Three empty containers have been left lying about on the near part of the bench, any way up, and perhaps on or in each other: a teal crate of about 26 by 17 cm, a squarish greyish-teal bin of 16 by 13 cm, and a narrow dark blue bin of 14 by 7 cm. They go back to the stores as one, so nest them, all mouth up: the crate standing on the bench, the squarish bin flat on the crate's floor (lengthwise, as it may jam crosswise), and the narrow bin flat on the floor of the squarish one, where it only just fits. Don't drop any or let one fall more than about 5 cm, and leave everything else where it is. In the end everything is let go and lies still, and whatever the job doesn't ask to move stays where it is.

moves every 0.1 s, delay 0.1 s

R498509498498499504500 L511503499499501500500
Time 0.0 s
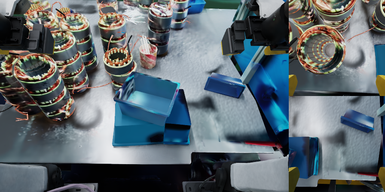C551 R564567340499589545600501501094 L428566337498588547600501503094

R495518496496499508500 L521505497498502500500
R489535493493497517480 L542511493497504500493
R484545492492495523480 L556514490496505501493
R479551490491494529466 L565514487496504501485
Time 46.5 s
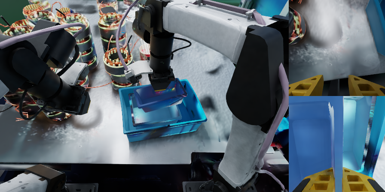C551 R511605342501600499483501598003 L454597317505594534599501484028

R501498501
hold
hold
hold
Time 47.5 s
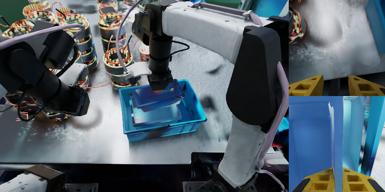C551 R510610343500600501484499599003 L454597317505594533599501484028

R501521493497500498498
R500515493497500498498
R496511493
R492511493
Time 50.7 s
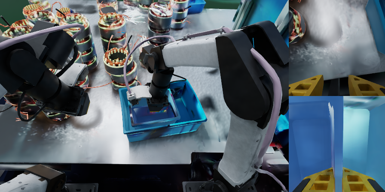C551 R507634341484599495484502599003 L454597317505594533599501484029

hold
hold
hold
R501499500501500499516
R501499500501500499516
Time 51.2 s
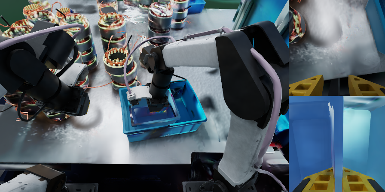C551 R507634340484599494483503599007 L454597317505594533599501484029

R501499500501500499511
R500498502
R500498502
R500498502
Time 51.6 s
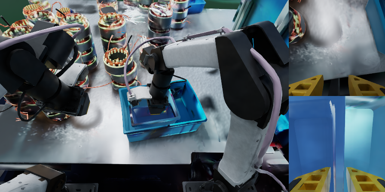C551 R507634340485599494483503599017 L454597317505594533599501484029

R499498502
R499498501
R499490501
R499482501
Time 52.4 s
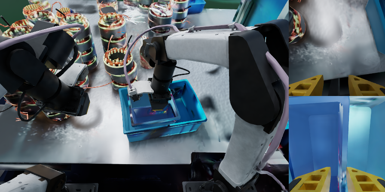C551 R509621339485599496483502599022 L454597317505594533599501484029

R505432492517500513518
R507431488521500515514
R506455489514500511506
R503485491503499505500
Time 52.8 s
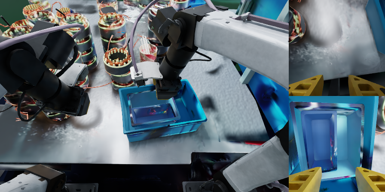C551 R511596336471593520485475596040 L454597317505594533599501484029

R500509497495499501500
R499515498494499499500
R499514498494499499500
R498512498494499500500
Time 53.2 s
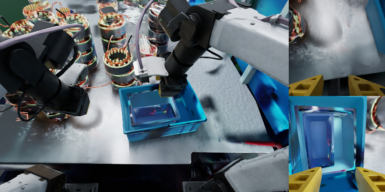C551 R511596336470593520485475596040 L454597317505594533599501484029

R499510499495500500500
R499505499
R500502499
hold
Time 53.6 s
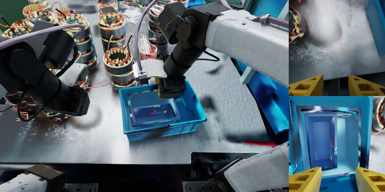C551 R511598335470594516485478596040 L454597317505594533599501484029

hold
hold
hold
hold
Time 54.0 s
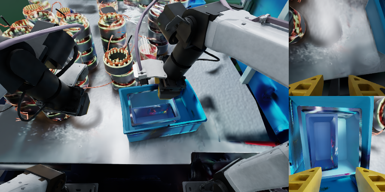C551 R511598335470594516485479596040 L454597317505594533599501484029

hold
hold
hold
hold
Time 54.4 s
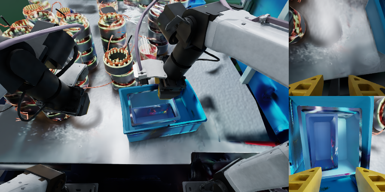C551 R511598335470594516485479597040 L454597317505594533599501484029

hold
hold
hold
hold
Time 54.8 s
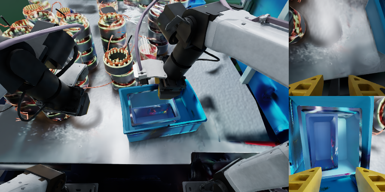C551 R511598335470594516485479597040 L454597317505594533599501484029

done
